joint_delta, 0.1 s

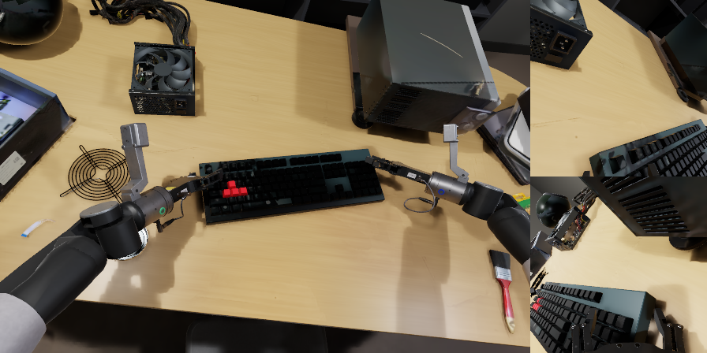R joints 23 47 -38 -59 72 22 45, 527 -235 39, 56 76 -34, 42 -61 -67, 70. L joints -28 63 63 -93 -99 9 -7, 479 193 37, 63 -59 -51, -22 -76 61, 70. Camera 135 205 726, 44 -19 -88, -7 -98 18

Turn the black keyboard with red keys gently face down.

R498494499490501501489500 L498489502495503500513500
